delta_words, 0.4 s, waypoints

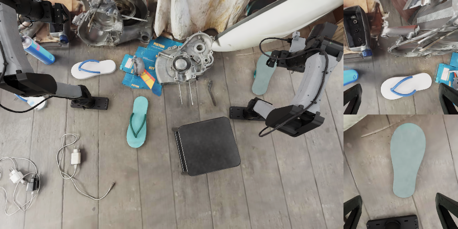R 490 685 365, 4 95 31, 98 2 -18, 98. L -474 578 514, 4 87 49, 100 -1 -6, 98. Camera 890, 0 98 19, 100 0 0

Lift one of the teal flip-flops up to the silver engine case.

R right 5 down 119 near 38 tipnear 4 cw 5
